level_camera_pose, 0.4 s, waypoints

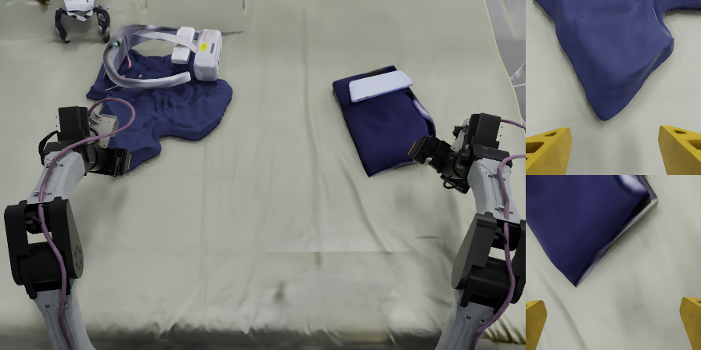R 412 993 692, -16 81 57, 84 41 -35, 90. L -343 1015 716, 10 82 57, 98 0 -18, 57. Camera 1119, 1 83 55, 100 -2 0
R603748423484581557584541465090 L414754429510582557598500482057

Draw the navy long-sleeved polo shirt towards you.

R604747424483580558583543465090 L415752432511580559598501481056
